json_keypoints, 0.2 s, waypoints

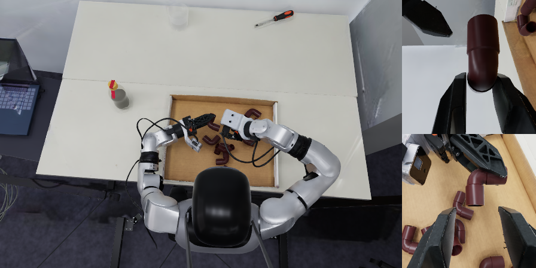R 287 -22 153, 27 62 -73, 95 -31 9, 38. L 331 22 122, 43 -90 2, 10 2 -100, 21. Camera -24 53 1003, 32 0 -95, 5 -100 2
{"right": {"points": [254.0, -96.8, 240.7, 259.5, -13.1, 150.1, 314.2, -30.8, 155.6]}, "left": {"points": [279.1, 130.6, 119.2, 332.9, 22.8, 100.9, 328.9, 21.8, 142.2]}}

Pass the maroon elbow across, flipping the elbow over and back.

{"right": {"points": [253.9, -96.8, 240.6, 259.4, -13.1, 150.1, 314.3, -30.7, 155.6]}, "left": {"points": [278.8, 132.1, 118.9, 333.2, 24.8, 106.5, 330.3, 24.1, 136.6]}}
